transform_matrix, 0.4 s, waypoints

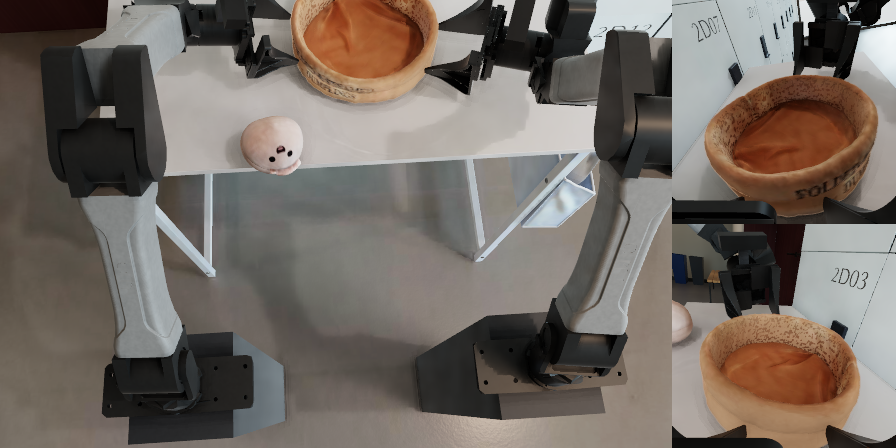R 485 -151 39, 35 93 -11, 93 -34 14, 74. L 514 85 45, 17 -94 -29, -98 -11 -19, 73. Camera -35 38 789, 31 -1 -95, -6 -100 0
right matrix: -0.096 0.931 0.352 0.485 0.158 -0.335 0.929 -0.151 0.983 0.144 -0.115 0.039; gripper: 0.074
left matrix: -0.141 -0.976 0.166 0.514 -0.318 -0.114 -0.941 0.085 0.938 -0.185 -0.294 0.045; gripper: 0.073

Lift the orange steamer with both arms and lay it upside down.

right matrix: 0.122 0.954 0.274 0.476 0.012 -0.277 0.961 -0.131 0.992 -0.114 -0.045 0.097
left matrix: 0.117 -0.992 0.038 0.487 -0.207 -0.062 -0.976 0.052 0.971 0.106 -0.212 0.113
